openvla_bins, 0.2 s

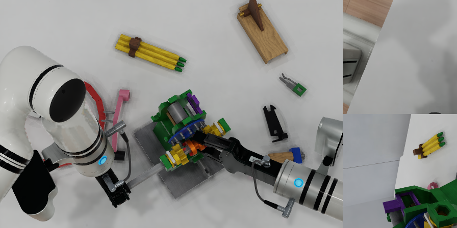R 52 49 852, -87 -36 34, 14 47 87, 30. L -87 124 825, 14 48 87, -52 -71 47, 16. Camera 935, 0 -27 -96

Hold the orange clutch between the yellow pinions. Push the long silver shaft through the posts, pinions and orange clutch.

138 132 123 128 128 128 129 128 128 128 128 128 128 0
